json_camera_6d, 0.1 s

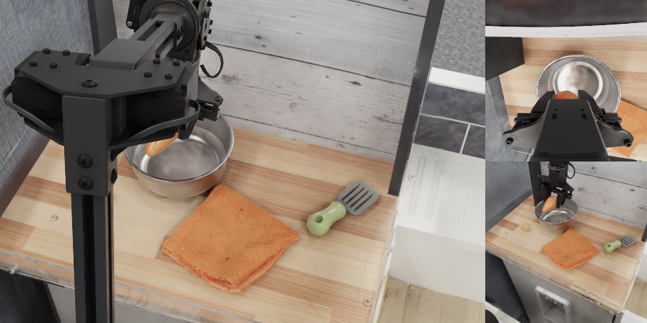R -78 -44 848, -15 62 77, 94 32 -7, 30. Camera 684, 0 -65 -76
{"arm": {"position": [-0.078, -0.044, 0.848], "rotation": [0.290, -0.719, 0.632, 0.945, 0.321, -0.068], "gripper": 0.030}}

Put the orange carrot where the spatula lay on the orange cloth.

{"arm": {"position": [-0.078, -0.048, 0.846], "rotation": [0.293, -0.731, 0.616, 0.946, 0.316, -0.075], "gripper": 0.016}}
